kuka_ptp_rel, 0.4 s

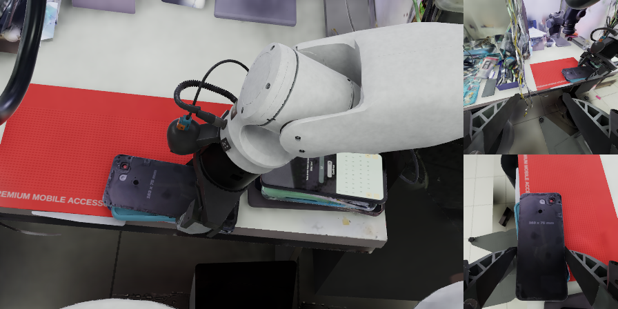R joints -14 -77 -21 -89 80 45 -5, 353 132 14, 8 37 -92, 97 -23 0, 80. L joints 123 -79 -153 -120 2 29 -83, 255 407 154, 74 -31 -59, -38 -92 1, 82. Camera -6 185 711, 51 -14 -85, -9 -99 12

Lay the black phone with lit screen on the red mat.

R: PTP_REL {A1 0.58, A2 -0.04, A3 -0.47, A4 -0.23, A5 0.47, A6 -0.34, A7 -0.24}
R: GRIP(82.2)
